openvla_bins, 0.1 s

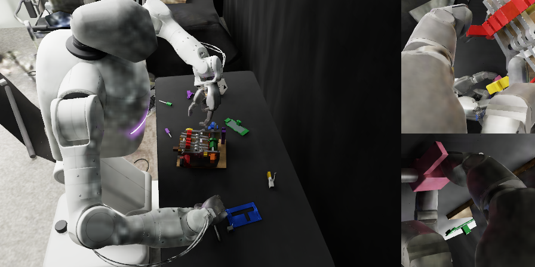R 27 281 1171, -13 22 97, -96 20 -18, 12, tips -42 -84 194, -41 -104 194, -24 -78 97, -5 -82 91, 16 -87 80. L -20 -66 1253, -63 70 34, 77 61 17, 48, tips -50 67 199, -48 124 199, -25 77 99, -5 79 94, 14 83 85. Camera 1058, 0 -69 -73

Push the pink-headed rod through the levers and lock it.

128 128 128 128 128 126 0 128 128 128 128 128 128 128 128 128 128 128 128 128 128 128 128 128 128 128 128 128 134 128 128 128 128 128 128 128 128 128 128 128 128 128 128 128
